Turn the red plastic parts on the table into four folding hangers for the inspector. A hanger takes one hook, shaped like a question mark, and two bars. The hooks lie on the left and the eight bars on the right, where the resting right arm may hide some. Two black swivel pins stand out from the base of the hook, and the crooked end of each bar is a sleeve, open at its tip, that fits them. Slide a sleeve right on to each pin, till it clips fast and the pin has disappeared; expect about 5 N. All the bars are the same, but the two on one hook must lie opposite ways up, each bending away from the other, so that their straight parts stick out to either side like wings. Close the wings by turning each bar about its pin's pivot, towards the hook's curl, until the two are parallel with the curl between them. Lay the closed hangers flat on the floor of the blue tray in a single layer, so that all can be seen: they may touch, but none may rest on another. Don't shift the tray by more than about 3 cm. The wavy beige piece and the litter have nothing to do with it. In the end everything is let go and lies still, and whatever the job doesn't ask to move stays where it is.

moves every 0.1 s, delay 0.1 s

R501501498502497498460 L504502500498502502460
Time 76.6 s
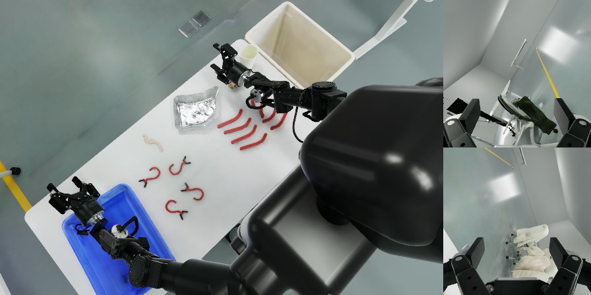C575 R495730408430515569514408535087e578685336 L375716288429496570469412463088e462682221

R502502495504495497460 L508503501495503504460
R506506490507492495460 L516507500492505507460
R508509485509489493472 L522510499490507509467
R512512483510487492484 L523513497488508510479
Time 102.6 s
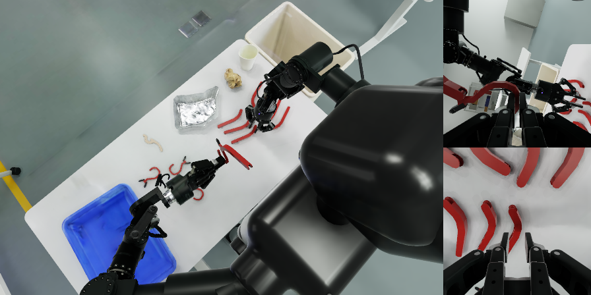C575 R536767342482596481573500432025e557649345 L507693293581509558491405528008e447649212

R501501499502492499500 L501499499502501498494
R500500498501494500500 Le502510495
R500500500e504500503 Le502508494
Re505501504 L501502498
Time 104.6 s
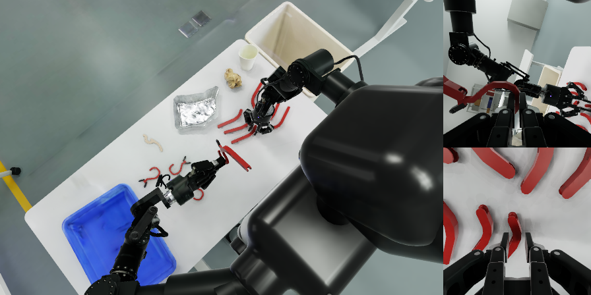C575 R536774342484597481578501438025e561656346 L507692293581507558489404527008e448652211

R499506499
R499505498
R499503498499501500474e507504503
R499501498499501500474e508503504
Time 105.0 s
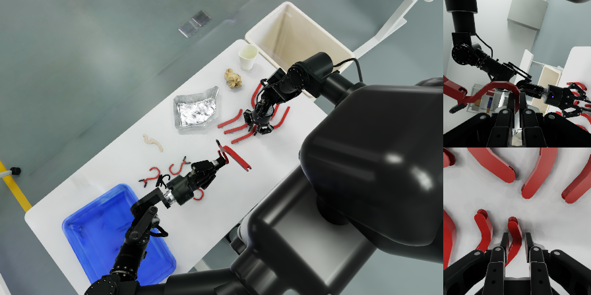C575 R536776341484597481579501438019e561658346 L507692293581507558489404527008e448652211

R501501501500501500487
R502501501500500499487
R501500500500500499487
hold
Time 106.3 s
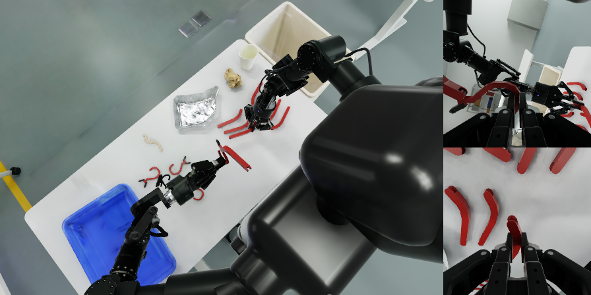C575 R532759341476594474568497426013e567645352 L507692293581507558489404527008e448652211

R481466501490514507490
R481465499489513508490
R482464497488512508490
R481463496487511508490
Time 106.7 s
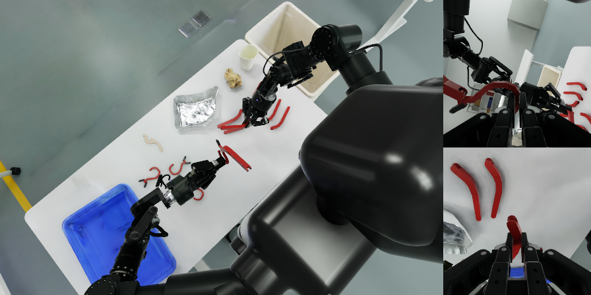C575 R525745339461585465553490416013e573639355 L507692293581507558489404527008e448652211

R481463495487511508490
R481462495487511508490
R482461493486510508490
R482461492486509509490
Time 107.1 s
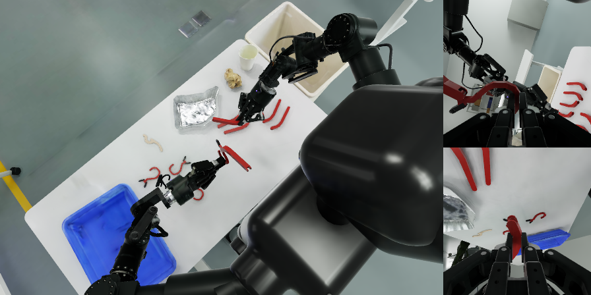C575 R517729336446572456541477412013e581635358 L507692293581507558489404527008e448652211

R483461492486509508490e522497504
R484460491485509508490e522498504
R485461490485509508490
R487463489485508507490
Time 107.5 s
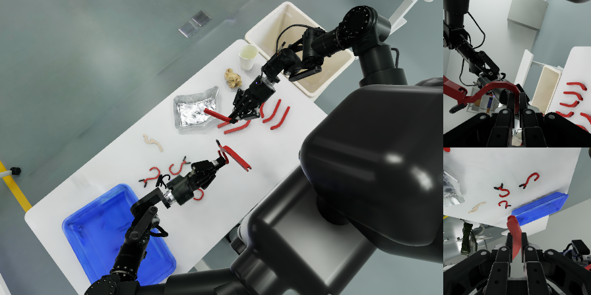C575 R510715333434557450534464413013e587633359 L507692293581507558489404527008e448652211

R486462488484507507490
R487464488484507506490
R488465488484506506490e517507502
R490466487484506506490e518511501
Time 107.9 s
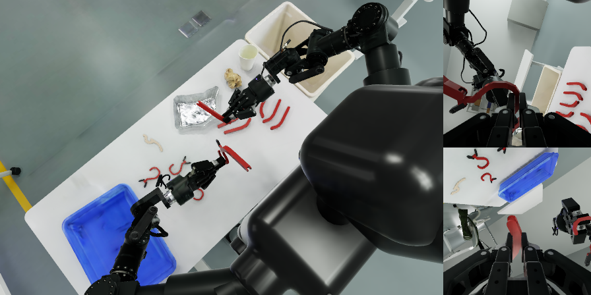C575 R505699328424538447530447420013e592633359 L507692293581507558489404527008e448652211

R491468489483507506490
R491470488483507505490
R491470488483506506490
R492471488483505506490e511515500
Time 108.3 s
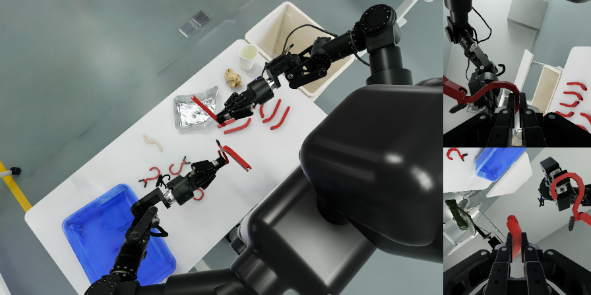C575 R500686323417518447528431433013e597637359 L507692293581507558489404527008e448652211

R493473488483505505490e511518500
R495476489482506503490
R495477489483506504490
R495478488483505504490
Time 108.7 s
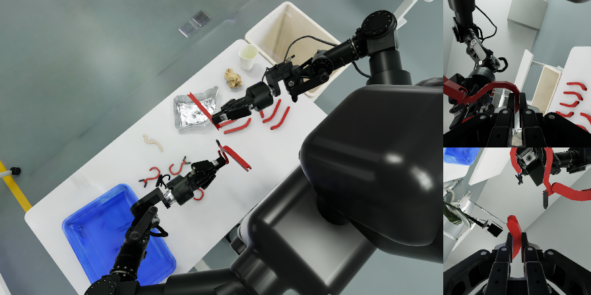C575 R497673318411496454528417452013e600644359 L507692293581507558489404527008e448652211

R495481488483505503490e505524497
R497485489485504503490e507527496
R500492492487503502490
R500498494492502501490
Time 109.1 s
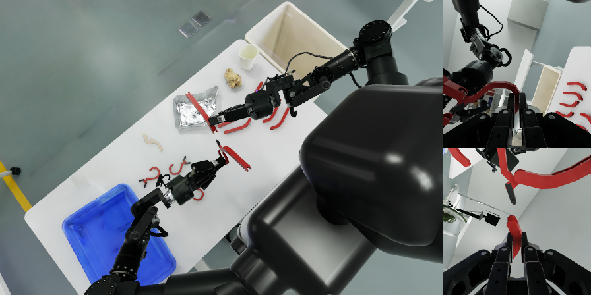C575 R496667314409484461529409470013e601651358 L507692293581507558489404527008e448652211

R501500495496501501490
R501500497e505511497
Re505509497
hold
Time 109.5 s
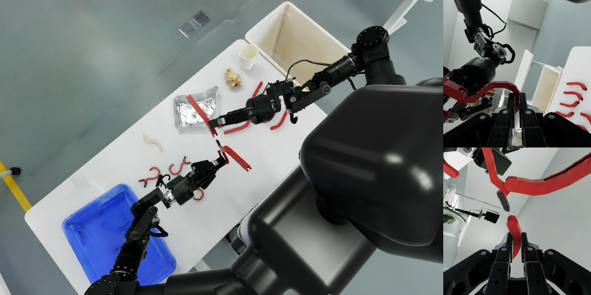C575 R496667313409481463530409473013e602655357 L507692293581507558489404527008e448652211

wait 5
R500500499
R501501498
R501502497
R501502497500500499490
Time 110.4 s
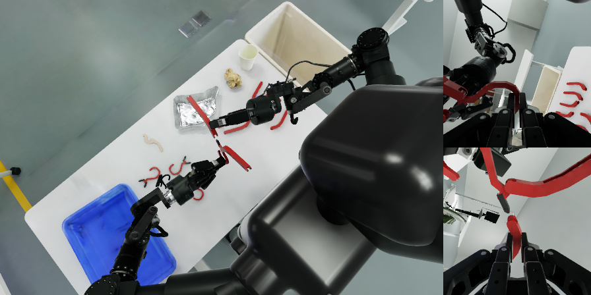C575 R496667312409481463530409472013e603656357 L507692293581507558489404527008e448652211

R501504496e507510496
R502504496e508513495
R503505498
R502504497
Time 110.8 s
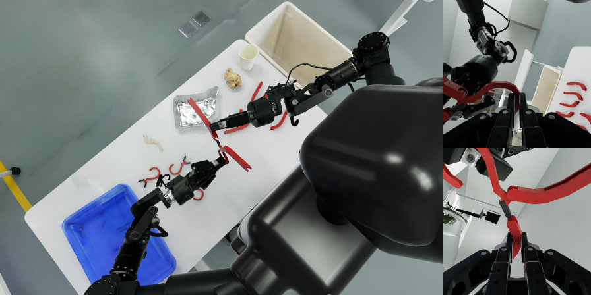C575 R497669311409482462529408472013e604659356 L507692293581507558489404527008e448652211

R502504496
R502504496
R502504496e505509496
R502504496e506510495
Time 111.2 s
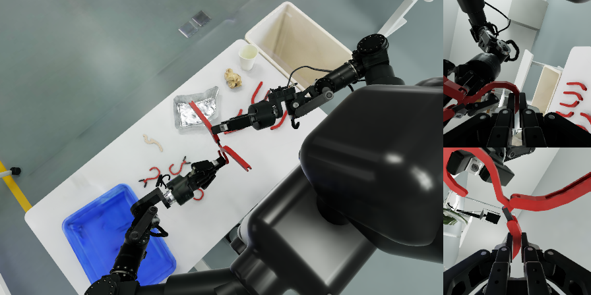C575 R498670309409482462530409472013e605660355 L507692293581507558489404527008e448652211

R503505497
R502504497
R502504497
R503504496
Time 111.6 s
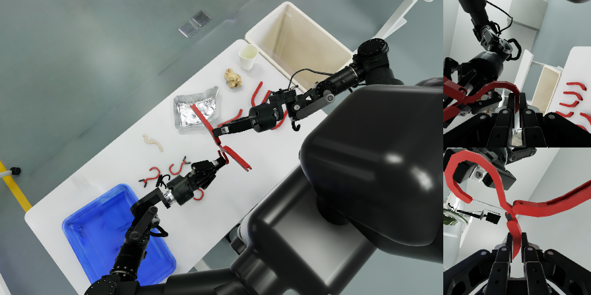C575 R498671308409482462529409472013e606663354 L507693293581507558489404527008e448652211

R503504496
R503505496e506509495
R503506496e507510494
R503506496
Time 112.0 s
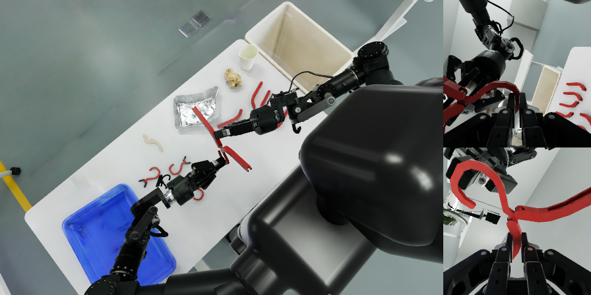C575 R499673307409482462530409472013e607665353 L508693292581507558489404527008e448652211

R503505496
R502504497
R502504497
R502504497
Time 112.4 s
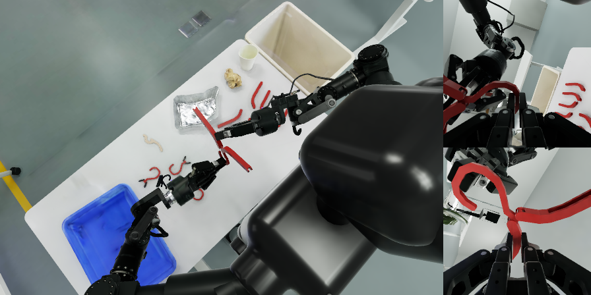C575 R500673307409481463530409472013e608666352 L508693292582507557489404528008e448652211

R501504497
R501504498
R501504497 L499499501
R501503497
R502503497
R501501499500500499514
R500498501500500500513
R504499503500499500527
R508501505500500500519 L501502499
R508496506506501504528 L500502499
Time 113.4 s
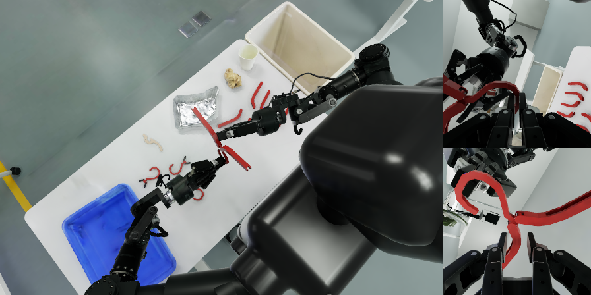C575 R501673307409481462530409473035e609666352 L507692293581506558488404527008e448652211

R507489504511502508520e510499498
R505482502514502510530e508498499
R504480501515502510522
R501479500515502511520
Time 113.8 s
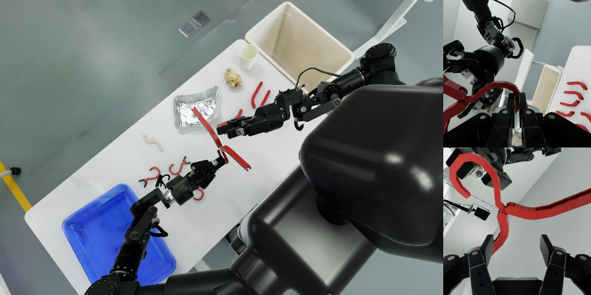C575 R504667307411477460541421455076e611664352 L507692293581507558489404527008e448652211

R499479498515503512510
R495483495515502512505
R491486492515502511500
R487492492516502511500
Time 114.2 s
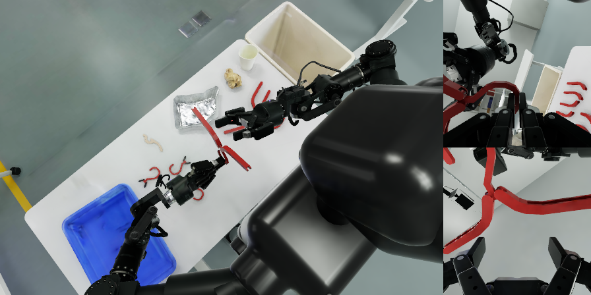C575 R503660305414472457550438439086e609663353 L507692293581507558489404527008e448652211

R487495490515501512500
R489501492515502511500e487515495
R493504492515502511500e491517493
R497514494507501506500
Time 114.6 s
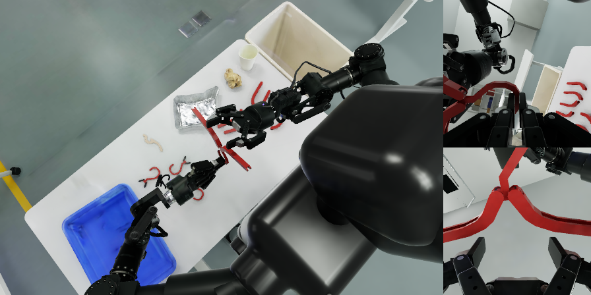C575 R499660300419469451557468425086e603668352 L507692293581507558489404527008e448652211

R500521494
R503529492
R504533490e504525483
R503533490e505527480
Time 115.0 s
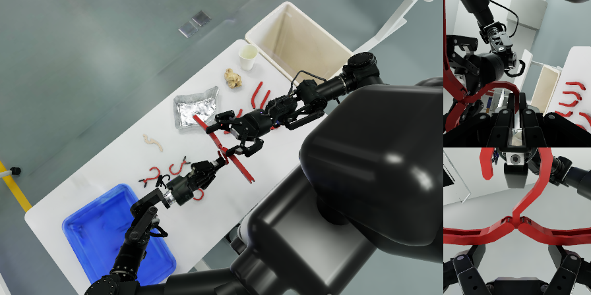C575 R500670297419467451558471424086e602674349 L507693292581507558489404527008e448652211

R502530491
R502521494
R502517494
R502516495e504514487
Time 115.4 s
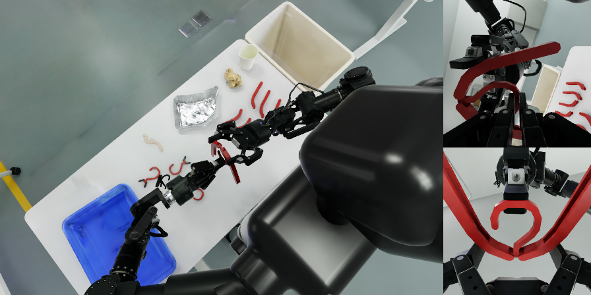C575 R500678295419468451558470424086e603681344 L507693292581507558489404527008e448652211

R502515495e505514485
R501512497
R501508497
R501506498500500500493
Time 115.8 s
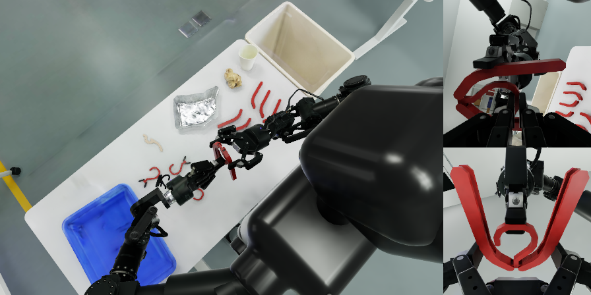C575 R501683294419468451558469424086e604685339 L507693293581507558489404527008e448652211

R501506498500500500493
R501507497500500500495e503508491
R501506497e504508490
R501505498
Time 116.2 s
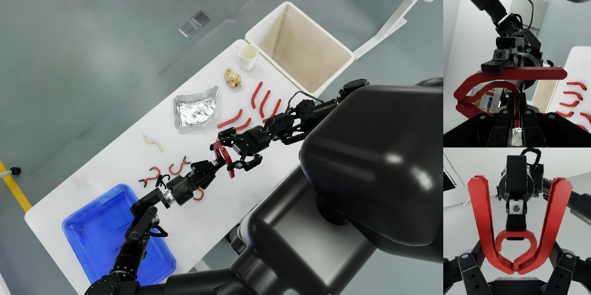C575 R501686293419468451558470424080e605687337 L507693293581507558489404527008e448652211

R501504498500500500489
R500503499500500500489
R500501499500500500493
hold
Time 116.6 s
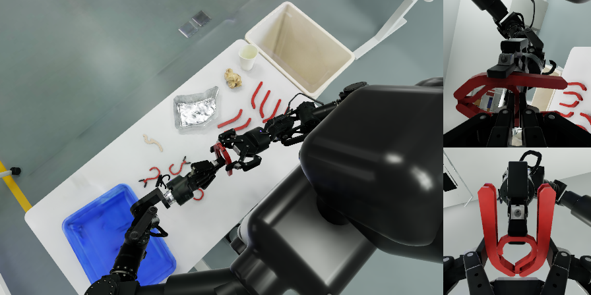C575 R501687293418468452557469424073e605688336 L507693293581507558489404527008e448652211

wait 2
R501500498500499500506
hold
R501500499500500500514
R501500499500500500514
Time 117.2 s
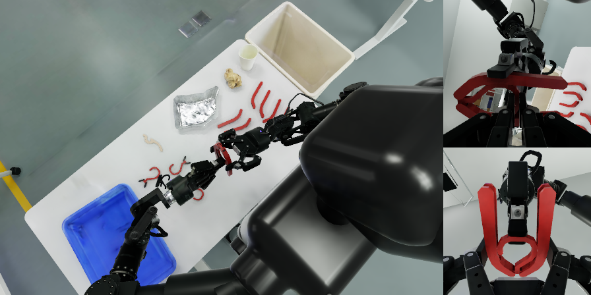C575 R501687293419468452557470424075e605687336 L507693293581507558489404527008e448652210

R508502506499500500509 L493499494
R515503512 L485499489
R519506516502501498500 L479503485497497501494e504499478
R520507517504500496500 L477507483494494502494e505496473
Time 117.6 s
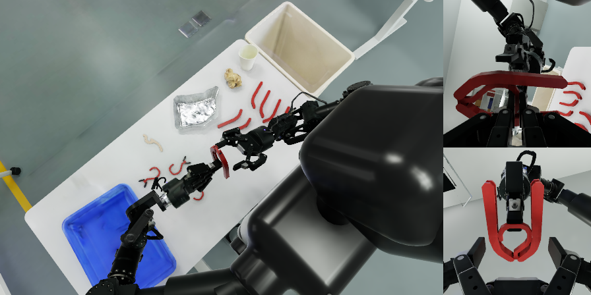C575 R506688295419469451558469424086e609685337 L502692290581508558490404527008e449650207

R518511517506500494500 L479513479492492502494
R516514516507500493500 L479514480491491503494
R516515515507499493460 L479514481491491503494
R516515514507499493460 L480514482491492503494
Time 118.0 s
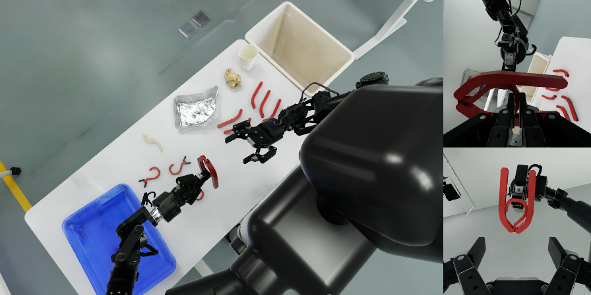C575 R514693300417480447556470423074e616679341 L494697283573518566489408537008e450647198

R515515514508500493460 L480515482491492503494
R516516513508499493470 L480515482492492503494
R515516513507499492482 L481515481492492503494
R515516513507499492493 L481515481491492503494
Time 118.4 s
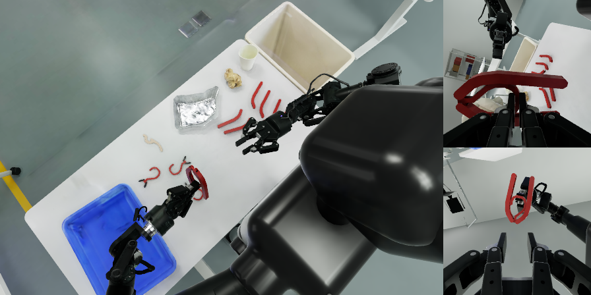C575 R520699305417495444555472421026e621673344 L487703276564529571488412546008e452641192

R515516512507500493500 L481515481491492503494
R515517512507500494500 L481515481492492502494
R515517512507499493500 L481515481492493502494
R515518513507499493500 L480516481491493502494
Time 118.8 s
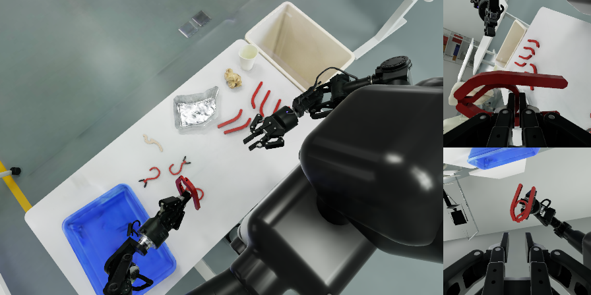C575 R526706309418508443553474419025e624667345 L479709270556539573486418555008e454638188

R515517513507499494500 L481515482491493502494
R515517513506500493500e501484507 L481515481492493503494
R515517513506500493500e500483508 L481515481492493503494
R513515515507499494500 L481516481492494502494
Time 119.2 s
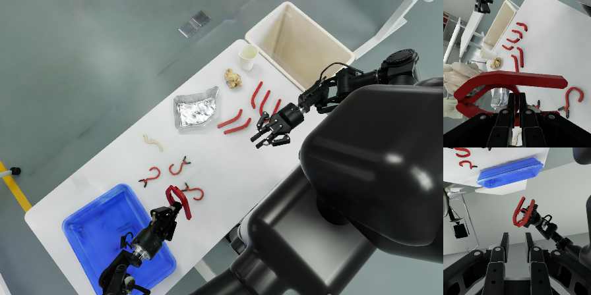C575 R531713312420519443552476418025e625663347 L473714264548548573483423562008e456635187

R513516514507499494500 L481515481492494501494
R514517513507499494500 L482515481492494501494
R515517513507500494500 L482515481492494502494
R515517513506500494500 L482515481492494502494
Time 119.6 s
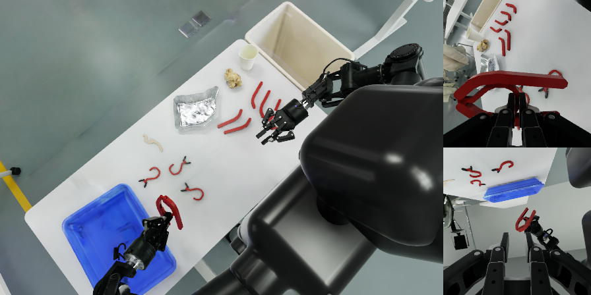C575 R537720317424533444552480417025e626659348 L464721256539559571479431569008e456634185

R515517513506500494500 L481515481492494502494
R514517512506499494500e497490505 L481516481492494502494
R514517513506499494500e496489506 L482516481492494501494
R512515515507500495500 L482515481492494501494
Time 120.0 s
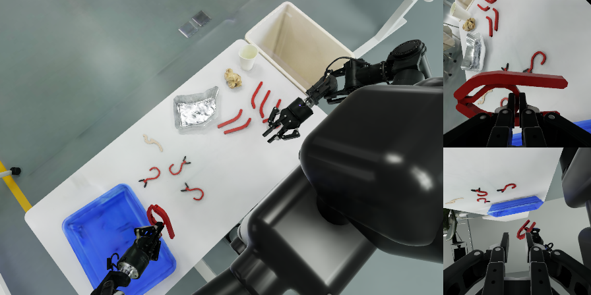C575 R544728321429544446551481416025e626656349 L456728249531568567474438574008e456634185

R513515514507500495500 L482515481492495501494
R514516513506499494500 L482515481491495502494
R514517513506499494500 L483515482491495502494
R514517513506500494500 L483515483492495501494
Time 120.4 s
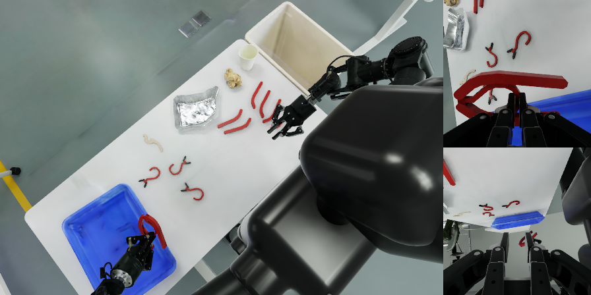C575 R549733325433553449551484416025e626654350 L449734243526575561470446579008e456635186

R514517513506500494500e494493505 L482515483492495501494
R514517513506499494500e492492506 L483515483492495502494
R511514515507499495500 L482515483492495502494
R511515514507500495500 L483515483492495501494
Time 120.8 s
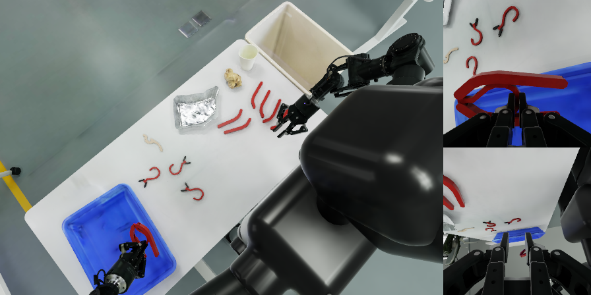C575 R555742330439565453551487415025e624653351 L440741235519583552464456583008e455637187

R514516512506500494500 L483515483491495502494
R514517512506499494500 L483515483491495502494
R513517512506499494500e491496506 L483515484491495501494
R513517512506499494500e489495507 L483516484491495502494
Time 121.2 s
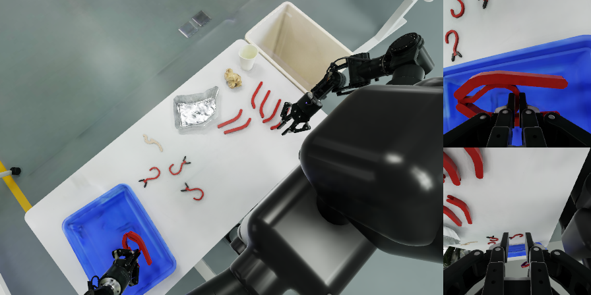C575 R562750334447574458551488415025e623652352 L433748228513590542458467585008e454640189

R510514514507499495500 L483516485491496502494
R511515513507499494500 L484516484490496501494
R513516511507499493500 L483517484489495502494
R512515511507499494500 L484517485489495502494
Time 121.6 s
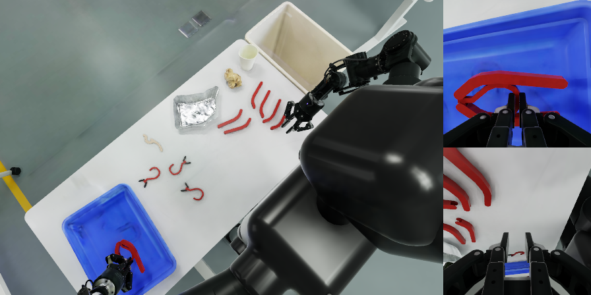C575 R567756339455582465552492415025e620652353 L425755221507596528453478586008e452644193

R510514510506499494500e488497505 L485518486490496502494
R510513509506499494500e486496506 L485519486489496503494
R505510510507498495500 L488520487489496502494
R505509508506499495500 L490520489490496501494
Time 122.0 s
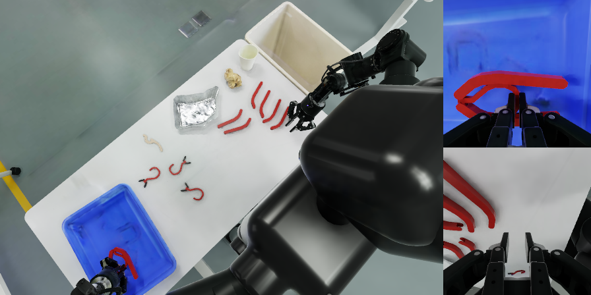C575 R572762342464589472553495415025e617651355 L418763215502599513448490585008e451650198

R505508506506499495500 L492519491491497501494
R505507505506499495500e488497505 L496518494493498501494
R502504503503499497500e486496505 L499512497496499501494
R499502504503499498500 L502511498
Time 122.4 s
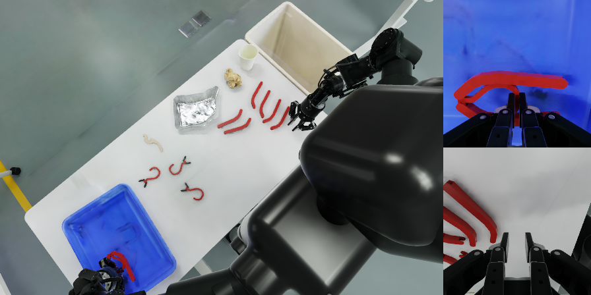C575 R575765343471593478553496416025e614651356 L415769213499600503445497583008e451657203

R500503505504499497500 L501511498
R502503502503499497500 L502509499
R500502502504499497500e487496504 L502508500
R501503502504499496500e484495505 L501508500
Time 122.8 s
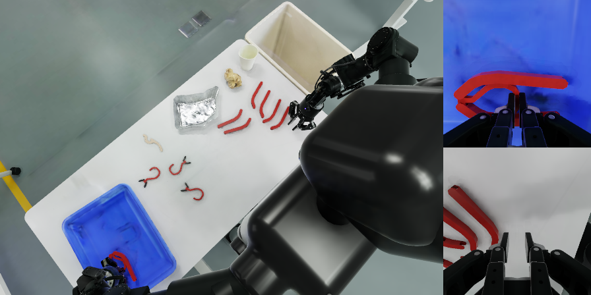C575 R577767345477596483554498416025e611651357 L415773212499600502445497583008e452661205

R497501503504499497500 L502508500
R497500503503500499500 L502505500
R499500501502500498500 L502505500
R500501501503500497500e487497503 L501506499
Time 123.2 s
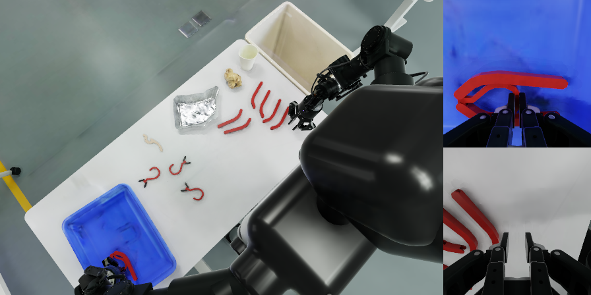C575 R577768346481597487554499416025e606650358 L415775212499600502445497583008e452664206

R498500500503499498500e484496503 L502507499
R497499501 L502505500
R497499501 L502502500
hold
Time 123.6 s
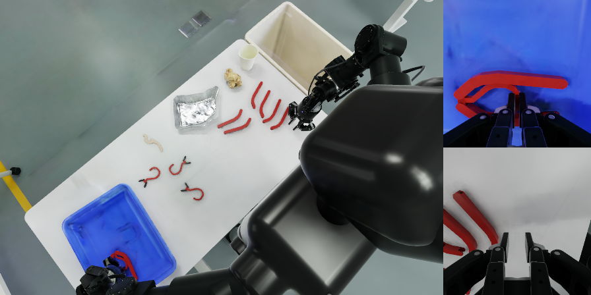C575 R576768345483598489555500417025e603649358 L415777212499600502445497583008e453666207

Le499499504
Le499499504
L499500503
hold
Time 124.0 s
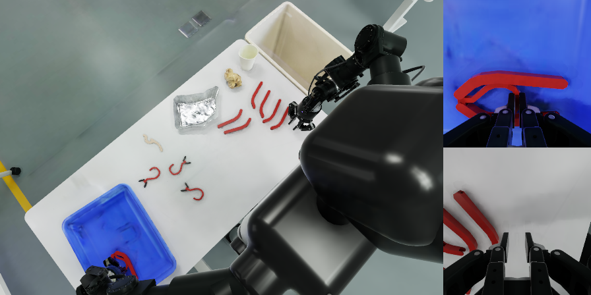C575 R576768346483598489555500417025e603649358 L415776213499600503445497583008e453666208

L501500497
hold
hold
hold
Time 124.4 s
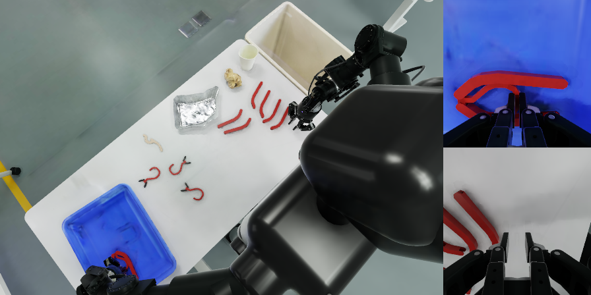C575 R576768346483598489555500417025e603649358 L415777212500600503445498583008e453666208

hold
hold
hold
R491502502 L500500500499500500514
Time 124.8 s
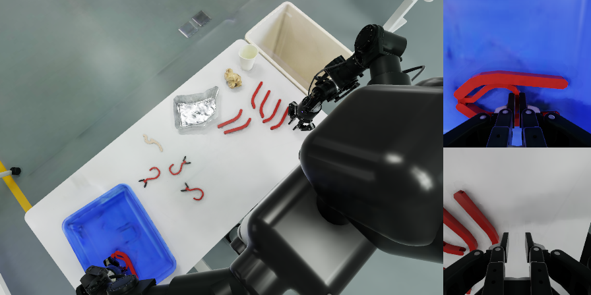C575 R576768346483598489555500417025e602649358 L415777212499600503445497583008e453665208

R483503503 L500499500499500500513
R478504504 L501490500500500500509
R479505504501500500500 L501482499
R480506504 L501477502500506501500
